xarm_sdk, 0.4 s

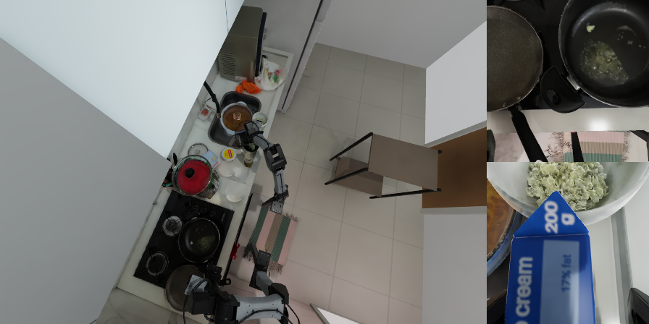R 302 -650 43, -1 -63 -78, -100 0 1, 74. L 282 270 315, 47 -1 -88, -2 -100 1, 98. Camera 203 -42 1222, 9 -28 -95, -95 -31 0
right.set_servo_cartesian([301.7, -650.4, 43.3, 179.5, -39.2, -89.8])
right.set_gripper_position(643)
left.set_servo_cartesian([282.2, 270.1, 314.6, 179.6, -28.4, -0.8])
left.set_gripper_position(850)

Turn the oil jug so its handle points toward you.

right.set_servo_cartesian([299.4, -620.2, 74.7, 176.6, -37.5, -85.2])
right.set_gripper_position(652)
left.set_servo_cartesian([282.2, 270.0, 314.7, 179.5, -28.4, -0.8])
